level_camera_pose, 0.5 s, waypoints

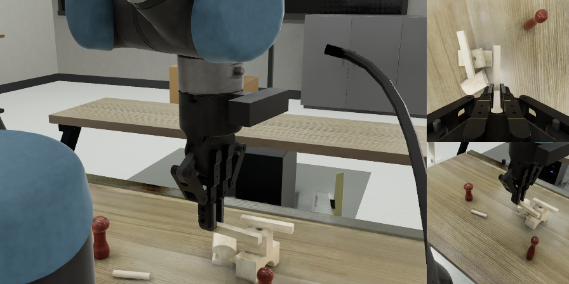R -2 257 567, 0 100 0, -56 0 -83, 9. Camera 343, 0 28 96, 100 0 0
R499564392500600500444500417009

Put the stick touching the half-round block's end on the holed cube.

R504559396500600500459500409000
